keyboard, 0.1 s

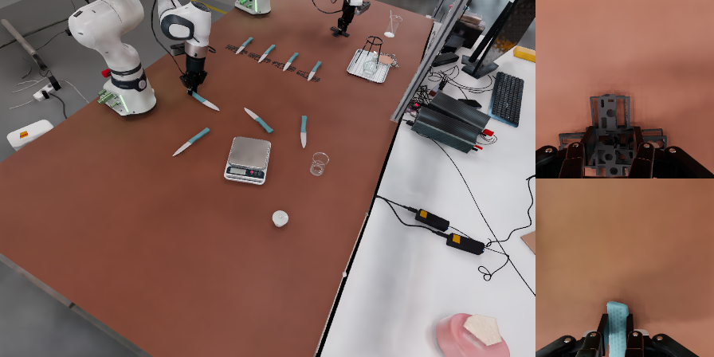R -268 828 1062, -20 97 -10, 62 21 75, 21. L 511 829 1711, 3 100 2, -67 3 -74, 44. Camera 848, 6 81 59, 100 -8 0

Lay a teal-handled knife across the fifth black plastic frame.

R> d6 r4 w1 e4 x21 L> a6 r6 s11 e3 x40
